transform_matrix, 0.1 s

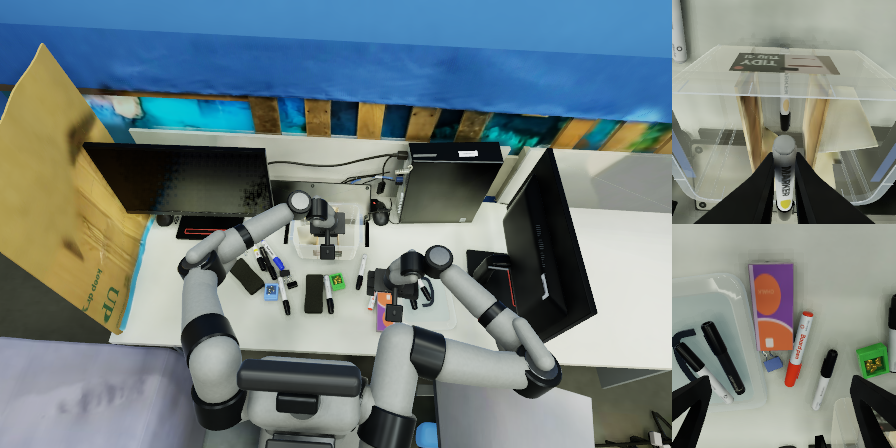R 311 -192 181, 0 1 -100, 4 100 1, 89. L 510 -5 166, 23 2 -97, -6 100 0, 13. Camera -107 -45 1202, 53 1 -85, 5 -100 2
right matrix: -0.999 0.037 0.004 0.311 0.037 0.999 0.006 -0.192 -0.004 0.007 -1.000 0.181; gripper: 0.089
left matrix: -0.972 -0.062 0.226 0.510 -0.060 0.998 0.016 -0.005 -0.226 0.002 -0.974 0.166; gripper: 0.013

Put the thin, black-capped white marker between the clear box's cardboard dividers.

left matrix: -0.973 -0.054 0.224 0.520 -0.053 0.999 0.007 -0.006 -0.225 -0.005 -0.974 0.155; gripper: 0.009
